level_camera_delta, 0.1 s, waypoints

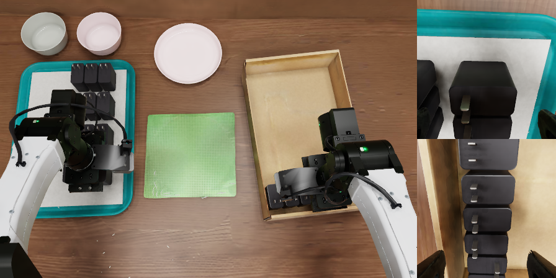R 234 746 113, 1 100 -1, -12 1 99, 63. L -251 787 163, -1 100 -1, 4 -1 -100, 83. Camera 877, 1 96 28, 100 -1 0

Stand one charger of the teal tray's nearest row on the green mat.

R501500499500500500499 L500530498499501500499
